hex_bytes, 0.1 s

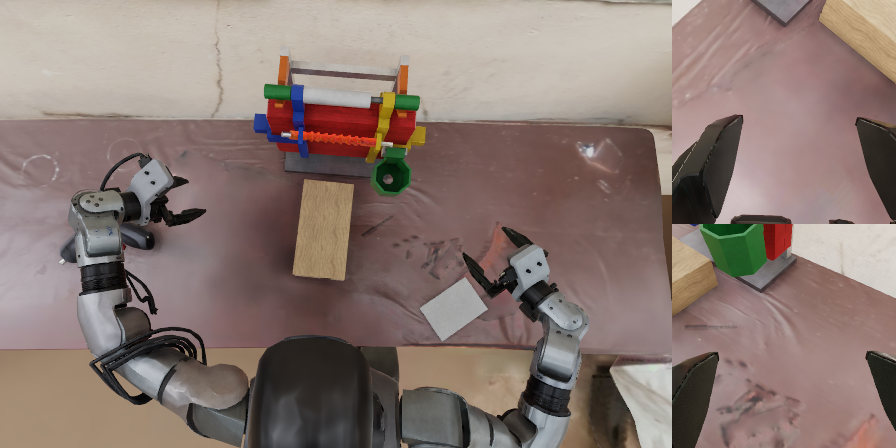R 285 685 84, -45 47 76, 85 -3 52, 81. L -255 710 175, 64 70 32, 55 -12 -83, 66. Camera 860, 2 98 17, 100 -2 0

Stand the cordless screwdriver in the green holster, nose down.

80080080080080080000279C7E97E780574189E001
